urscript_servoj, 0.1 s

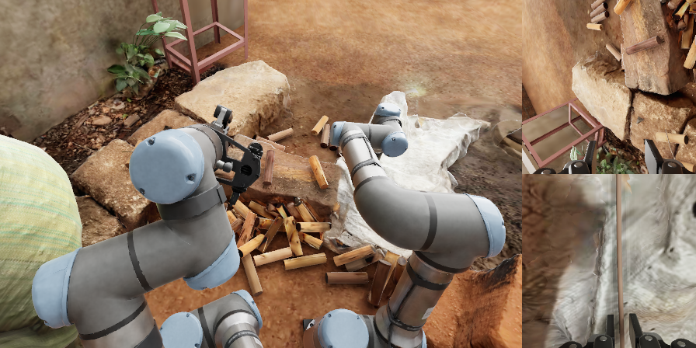R joints -96 -112 -92 -82 93 -9, 526 -390 136, -26 9 -96, 1 -100 -9, 17. L joints -68 -46 -95 -86 69 130, 316 91 628, 73 -10 -68, -59 40 -70, 46. Camera -103 31 1100, 57 -4 -82, -3 -100 3
servoj([-1.6842, -1.9511, -1.6004, -1.4291, 1.6297, -0.1551]) # right
rq_move(206) # right
servoj([-1.1867, -0.7955, -1.6529, -1.5043, 1.2044, 2.2613]) # left
rq_move(120) # left

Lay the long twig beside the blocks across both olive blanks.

servoj([-1.6842, -1.9527, -1.6091, -1.4190, 1.6292, -0.1551]) # right
rq_move(254) # right
rq_move(119) # left
